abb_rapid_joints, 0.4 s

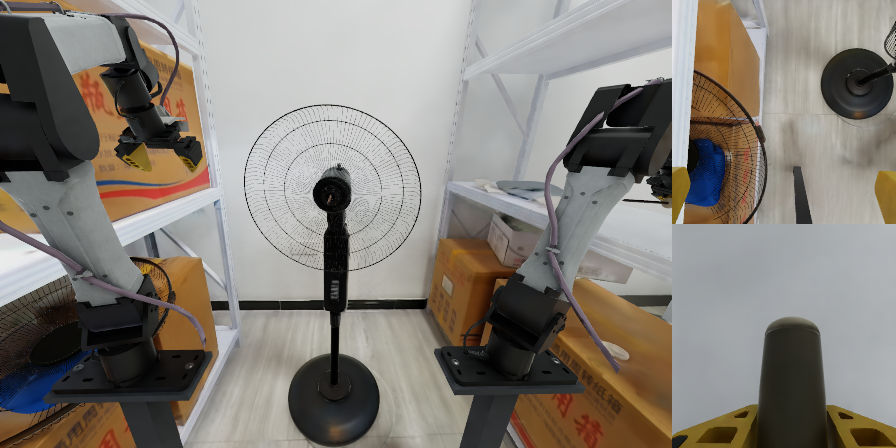R joints -66 112 113 -49 13 23, 181 -802 1005, 7 -68 -73, -99 2 -11, 28. L joints 14 77 99 -84 6 12, 275 361 1066, 47 1 -88, 1 -100 0, 94. Camera -308 -4 1127, 95 -3 -32, -3 -100 2
T_ROB_R: MoveAbsJ [-65.7,112.5,112.9,-48.7,13.1,23.1], vmax, fine, tool0;
T_ROB_R: g_MoveTo 28.0;
T_ROB_L: MoveAbsJ [13.7,77.5,98.6,-84.0,6.2,12.2], vmax, fine, tool0;
T_ROB_L: g_MoveTo 94.0;

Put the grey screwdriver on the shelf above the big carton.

T_ROB_R: MoveAbsJ [-70.2,118.9,115.7,-42.6,5.7,15.4], vmax, fine, tool0;
T_ROB_R: g_MoveTo 17.3;
